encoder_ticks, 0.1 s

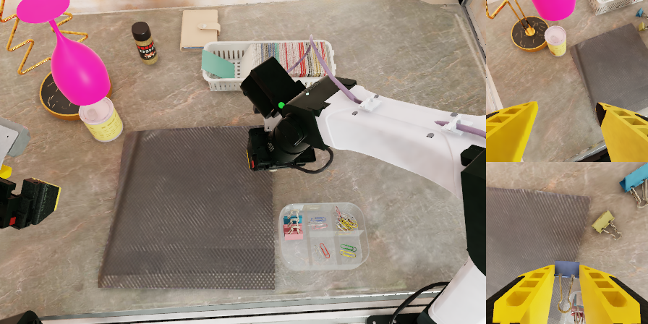R joints 37 103 69 -40 -1 30, 303 -69 67, 22 19 -96, 14 -98 -16, 31. L joints 18 55 48 -54 22 34, 235 304 166, 52 -25 -82, -42 -91 1, 80. Camera -21 -11 703, 45 -1 -89, -5 -100 -1
2469,3214,2833,1597,2033,2395,31,2256,2677,2592,1428,2295,2437,80

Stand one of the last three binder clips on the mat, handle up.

2529,3331,3026,1260,1882,2496,26,2256,2677,2592,1428,2295,2437,80
